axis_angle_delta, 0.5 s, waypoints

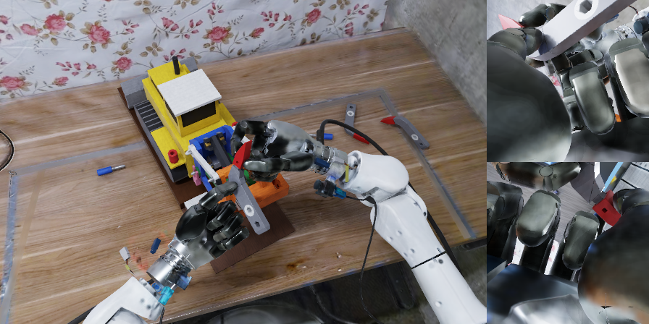R 406 -11 379, -35 71 61, -89 -45 2, 13, tips 54 -142 239, 54 -166 239, 48 -134 149, 70 -130 139, 78 -143 115. L 390 4 340, 12 -65 75, 40 -66 -63, 10, tips -21 146 234, -23 164 234, -7 147 143, 14 148 139, 24 161 123. Camera 64 92 893, 54 -16 -83, -29 -96 0

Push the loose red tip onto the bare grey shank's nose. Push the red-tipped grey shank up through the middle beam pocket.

right position: -0.1 0.5 -1.3; rotation: -0.61 0.68 0.40 0.5; gripper: 0.0; index: 0.0 0.0 0.0; ring: 0.0 0.0 0.0
left position: 0.0 0.0 -0.1; gripper: 0.0; thumb: 0.0 0.0 0.0; index: 0.0 0.0 0.0; middle: 0.0 0.0 0.0
